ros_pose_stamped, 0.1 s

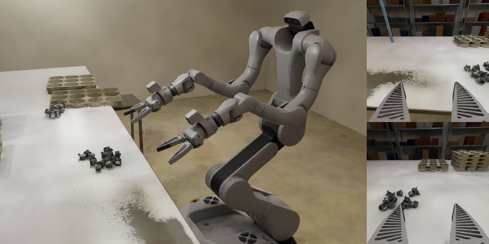R 516 -222 143, 90 -1 -43, -1 -100 0, 119. L 512 240 132, 90 0 -44, 0 -100 0, 119. Base. Camera 1049 1623 814, -38 -86 -34, -91 41 0
right_pose: {position: {x: 0.5164, y: -0.2218, z: 0.1432}, orientation: {x: 0.846, y: -0.001, z: 0.533, w: 0.003}}
right_gripper: {position: 0.1191}
left_pose: {position: {x: 0.5120, y: 0.2397, z: 0.1324}, orientation: {x: -0.849, y: 0.000, z: -0.529, w: 0.002}}
left_gripper: {position: 0.1190}
base: {forward: 0.0000, left: 0.0000, turn_left: 0.000}

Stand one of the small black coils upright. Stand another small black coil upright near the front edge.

right_pose: {position: {x: 0.5166, y: -0.2218, z: 0.1432}, orientation: {x: 0.846, y: -0.001, z: 0.533, w: 0.003}}
left_pose: {position: {x: 0.5121, y: 0.2397, z: 0.1323}, orientation: {x: -0.849, y: 0.000, z: -0.529, w: 0.002}}
base: {forward: 0.0096, left: -0.0023, turn_left: 0.005}
